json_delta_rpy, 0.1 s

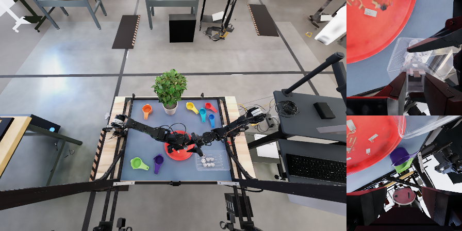R -140 -84 140, -32 87 -38, -86 -10 49, 52. L -136 -64 154, -17 -68 -71, 36 -72 59, 17. Camera -301 19 1035, 43 0 -90, 0 -100 0

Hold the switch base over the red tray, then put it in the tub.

{"left": {"position": {"x": -0.5, "y": -1.2, "z": -0.6}, "grip": 0.00}}
